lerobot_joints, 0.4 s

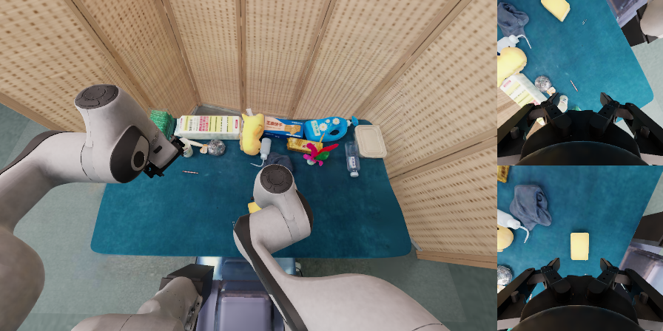R joints 24 -9 6 -150 1 141 53, 373 -46 164, 0 0 -100, -94 -35 0, 85. L joints 4 -15 0 -136 1 122 81, 459 287 283, 1 1 -100, -84 54 -1, 85. Camera 253 2 853, 37 3 -93, 9 -100 0
{"right_j1.pos": 23.5, "right_j2.pos": -9.3, "right_j3.pos": 5.5, "right_j4.pos": -150.1, "right_j5.pos": 1.4, "right_j6.pos": 140.8, "right_j7.pos": 52.5, "right_grip.pos": 100, "left_j1.pos": 4.1, "left_j2.pos": -15.0, "left_j3.pos": 0.1, "left_j4.pos": -136.3, "left_j5.pos": 0.7, "left_j6.pos": 122.0, "left_j7.pos": 81.4, "left_grip.pos": 100}

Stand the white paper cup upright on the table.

{"right_j1.pos": 23.5, "right_j2.pos": -9.3, "right_j3.pos": 5.5, "right_j4.pos": -150.1, "right_j5.pos": 1.4, "right_j6.pos": 140.8, "right_j7.pos": 52.5, "right_grip.pos": 100, "left_j1.pos": 6.0, "left_j2.pos": 10.0, "left_j3.pos": 1.4, "left_j4.pos": -119.0, "left_j5.pos": -0.3, "left_j6.pos": 128.6, "left_j7.pos": 111.2, "left_grip.pos": 100}
